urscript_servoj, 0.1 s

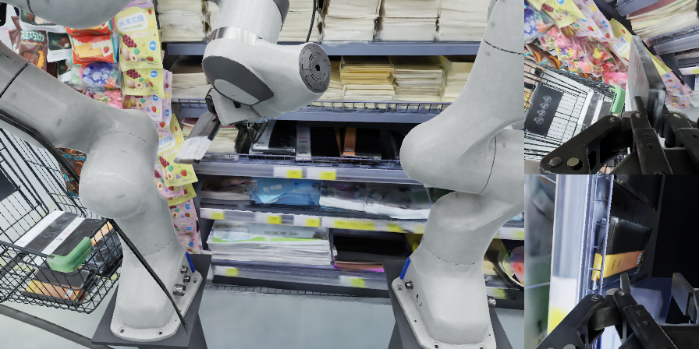R joints -14 -2 -9 -168 141 131 -81, 417 -383 110, 86 15 -48, 47 8 88, 44. L joints -79 -43 -8 -161 38 80 97, 191 166 326, 61 57 -55, 11 -75 -65, 14. Camera -525 -3 700, 80 9 -59, 8 -100 -5
servoj([-0.2487, -0.0392, -0.1631, -2.9336, 2.4605, 2.2882, -1.4198]) # right
rq_move(127) # right
servoj([-1.3713, -0.7544, -0.1379, -2.8167, 0.6684, 1.3979, 1.7009]) # left
rq_move(214) # left

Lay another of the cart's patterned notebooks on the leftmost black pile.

rq_move(126) # right
servoj([-1.3807, -0.7243, -0.1523, -2.8037, 0.6822, 1.3401, 1.7530]) # left
rq_move(254) # left
